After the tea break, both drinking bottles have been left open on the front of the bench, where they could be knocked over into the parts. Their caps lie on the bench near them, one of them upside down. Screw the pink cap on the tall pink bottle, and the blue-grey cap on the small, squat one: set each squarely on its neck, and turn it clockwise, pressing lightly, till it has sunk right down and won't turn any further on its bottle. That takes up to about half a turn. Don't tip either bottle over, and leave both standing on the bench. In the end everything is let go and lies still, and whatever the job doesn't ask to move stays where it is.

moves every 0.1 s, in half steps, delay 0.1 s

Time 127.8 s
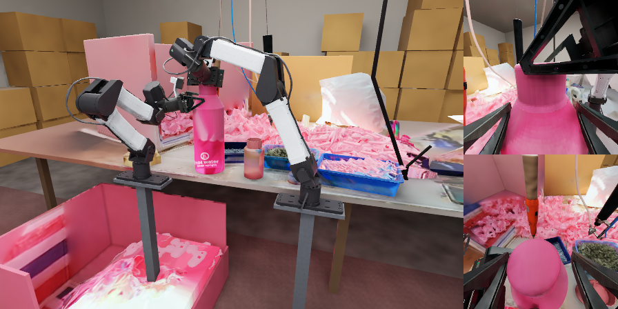C519 R479524529516538591598505481088 L473537528598481504504502400094

R483538502490494494500 L501510497495504503500
R475522508493490499511 L501510497495504503500
R469510513496484502511 L501510497495504503500
R467502514499476503506 L501510497495504503500
R469494513502468504500 L501510497495504503500
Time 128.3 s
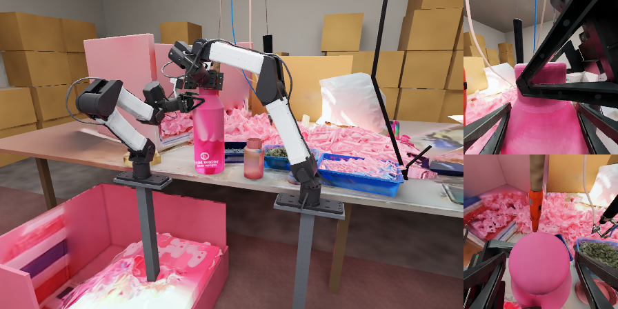C519 R475529530512541590599500486098 L473537528598481504504502400094

R476476510504458507500 L501510497495504503500
R476462505508452512500 L501510497495504503500
R475460503508446512500 L501510497495504503500
R470466502507440510500 L501510497495504503500
R467476501506438508500 L501510497495504503500
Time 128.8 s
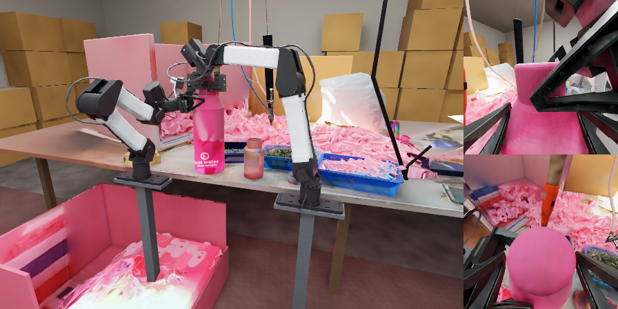C519 R476529529489543589599500513098 L473537528598481504504502400094

R468480498505436506500 L501510497495504503500
R467480496505436506500 L501510497495504503500
R468478493506434508500 L501510497495504503500
R471476492506438508500 L501510497495504503500
R476478492506440508500 L501510497495504503500
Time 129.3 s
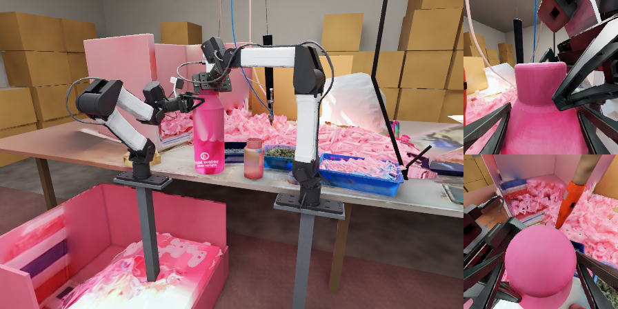C519 R476530529460546580590500544098 L473537528598481504504502400094

R479476494507456510500 L501510497495504503500
R484478499507468510500 L501510497495504503500
R487478502509480509500 L501510497495504503500
R490478503508486507500 L501510497495504503500
R493476504508490507500 L501510497495504503500
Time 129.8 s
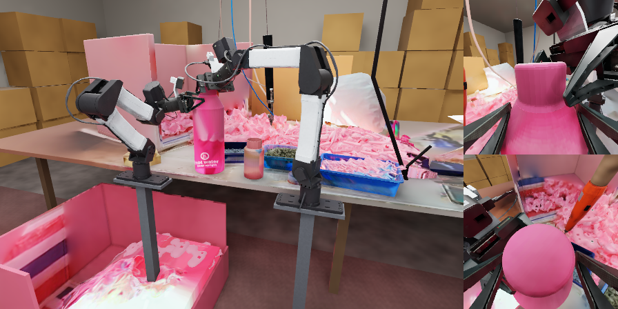C519 R476531529448546572581502558098 L473537528598481504504502400094

R492474502509492509500 L501510497495504503500
R492474502509494509500 L501510497495504503500
R492474502509496509500 L501510497495504503500
R493474504509496509495 L501510497495504503500
R493478504506496508495 L501510497495504503500
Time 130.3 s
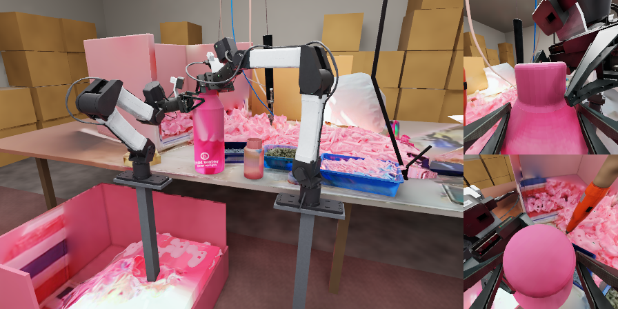C519 R476530529445544571580502560096 L473537528598481504504502400094

R496484502504498505495 L501510497495504503500
R496492502502500504495 L501510497495504503500
R498498501501500502495 L501510497495504503500
R500500500500500500495 L501510497495504503500
R500502500499500498495 L501510497495504503500
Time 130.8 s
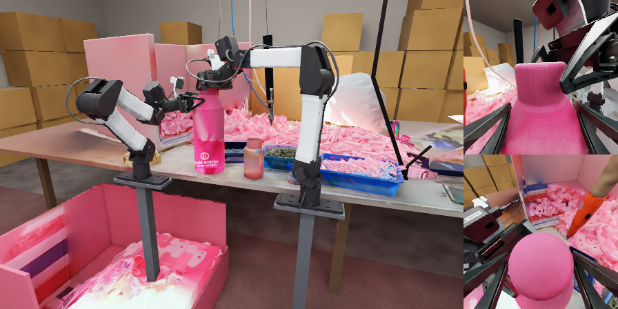C519 R475527529443541571579503561087 L473537528598481504504502400094

R502502499499500498495 L501510497495504503500
R502502499499500498495 L501510497495504503500
R502502499499500498495 L501510497495504503500
R502502499499500498495 L501510497495504503500
R502502499499500498495 L501510497495504503500
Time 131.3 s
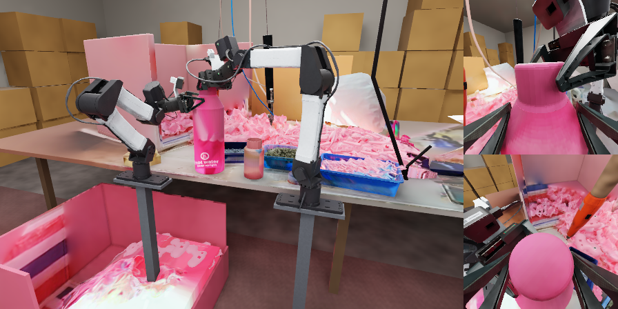C519 R475527529443541571579503561078 L473537528598481504504502400094

R502502499499500498495 L501510497495504503500
R502502499499500498495 L501510497495504503500
R499502498500500500495 L501510497495504503500
R499502498498500501495 L501510497495504503500
R499502498498500501495 L501510497495504503500
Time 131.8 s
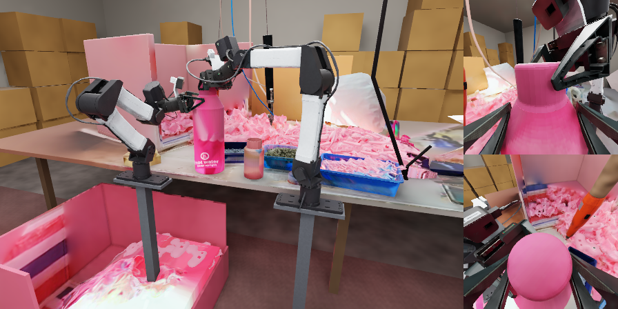C519 R475527530444541572579502561071 L473537528598481504504502400094

R499502498498500501495 L501510497495504503500
R498502496498500501495 L501510497495504503500
R499502498500500500509 L501510497495504503500
L501510497495504503500
L501510497495504503500
